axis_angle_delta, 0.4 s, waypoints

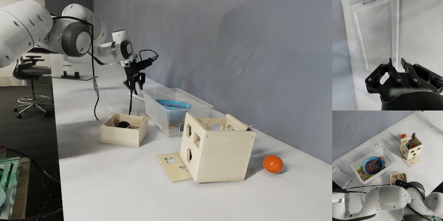R 647 575 48, 34 9 -94, -91 -22 -35, 38. Camera 208 -636 356, 44 85 -31, 90 -44 5

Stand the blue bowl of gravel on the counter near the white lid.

position: -3.2 -3.4 8.7; rotation: -0.08 0.32 -0.94 20.6; gripper: 3.8
